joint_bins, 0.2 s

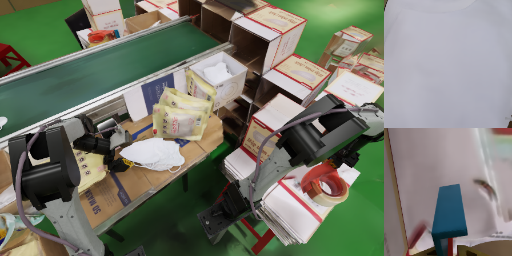R joints -96 112 87 -64 -1 -19, -33 -571 80, 3 -4 -100, -97 -24 -2, 5. L joints -9 124 83 -57 48 100, 346 26 38, -19 -71 -68, -97 26 1, 92. Camera -111 8 726, 53 -28 -80, -47 -88 1

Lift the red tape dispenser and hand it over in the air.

128 128 128 128 128 128 0 130 124 134 115 127 131 248
